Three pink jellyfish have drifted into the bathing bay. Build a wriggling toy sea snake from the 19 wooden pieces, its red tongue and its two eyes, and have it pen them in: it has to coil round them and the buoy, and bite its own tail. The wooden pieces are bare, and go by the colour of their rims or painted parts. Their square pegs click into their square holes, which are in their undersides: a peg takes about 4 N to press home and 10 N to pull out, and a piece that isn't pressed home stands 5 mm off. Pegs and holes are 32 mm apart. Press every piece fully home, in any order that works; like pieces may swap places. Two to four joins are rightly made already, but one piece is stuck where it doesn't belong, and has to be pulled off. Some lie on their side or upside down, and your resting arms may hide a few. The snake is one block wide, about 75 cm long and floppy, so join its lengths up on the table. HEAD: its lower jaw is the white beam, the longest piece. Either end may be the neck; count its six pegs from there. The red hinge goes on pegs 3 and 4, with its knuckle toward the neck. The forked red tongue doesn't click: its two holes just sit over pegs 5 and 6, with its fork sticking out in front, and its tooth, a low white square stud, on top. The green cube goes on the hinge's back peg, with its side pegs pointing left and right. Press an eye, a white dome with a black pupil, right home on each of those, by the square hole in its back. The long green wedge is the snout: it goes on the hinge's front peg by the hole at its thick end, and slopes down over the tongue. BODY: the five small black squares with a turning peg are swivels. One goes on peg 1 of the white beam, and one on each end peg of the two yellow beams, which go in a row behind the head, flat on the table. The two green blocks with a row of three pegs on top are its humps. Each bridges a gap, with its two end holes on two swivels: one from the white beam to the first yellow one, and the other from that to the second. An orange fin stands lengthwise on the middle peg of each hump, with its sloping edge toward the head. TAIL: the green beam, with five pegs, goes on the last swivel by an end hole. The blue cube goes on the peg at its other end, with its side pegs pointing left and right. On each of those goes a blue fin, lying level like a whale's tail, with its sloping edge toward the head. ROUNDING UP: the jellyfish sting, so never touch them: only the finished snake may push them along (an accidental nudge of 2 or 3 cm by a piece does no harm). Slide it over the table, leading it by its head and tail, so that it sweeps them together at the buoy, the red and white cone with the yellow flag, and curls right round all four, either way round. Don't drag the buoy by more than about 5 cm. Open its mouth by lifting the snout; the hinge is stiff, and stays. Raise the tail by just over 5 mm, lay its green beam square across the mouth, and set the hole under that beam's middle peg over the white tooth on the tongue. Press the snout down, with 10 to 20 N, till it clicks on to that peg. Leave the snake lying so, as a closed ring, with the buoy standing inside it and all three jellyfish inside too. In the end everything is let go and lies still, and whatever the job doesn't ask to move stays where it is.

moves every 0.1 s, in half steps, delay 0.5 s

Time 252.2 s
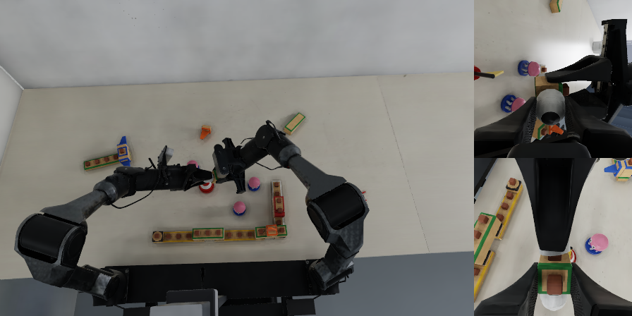C566 R491713334439578484473499596031 L487711332587545520545411506030

L504504500489508509490
L508508501494504506490
R494496498500498502490 L508510501
R490490497500498504490 L508510499
